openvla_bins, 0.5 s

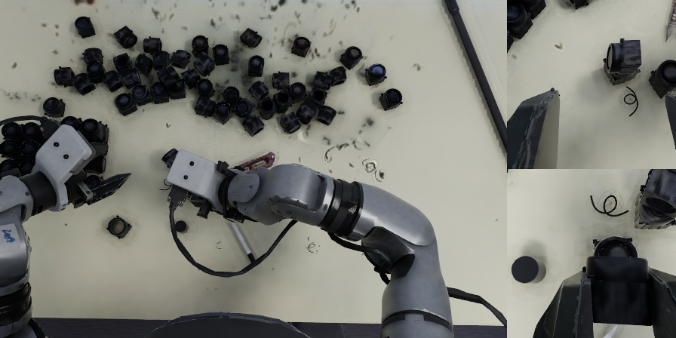R -87 32 674, -57 -1 82, 35 -90 24, 26. L -201 -9 615, 57 -33 75, 67 72 -19, 50. Camera 731, 0 -24 -97

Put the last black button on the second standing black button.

116 126 143 128 128 128 64 128 128 128 128 128 128 159
